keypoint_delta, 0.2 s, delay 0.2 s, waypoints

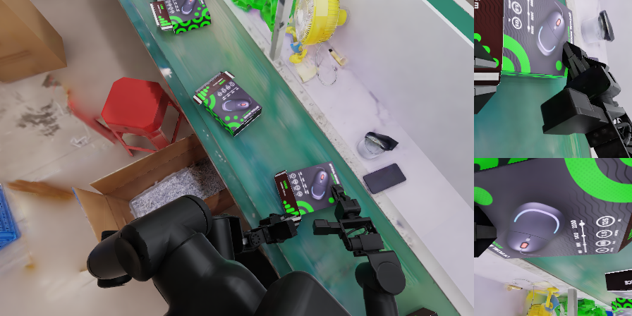R 352 850 152, -7 52 85, -5 -85 52, 0. L 188 842 39, 77 57 28, 31 6 -95, 20. Camera 920, 0 95 30, 100 0 0

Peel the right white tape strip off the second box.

R500503498501504498501504498 L504520522507489478515497471
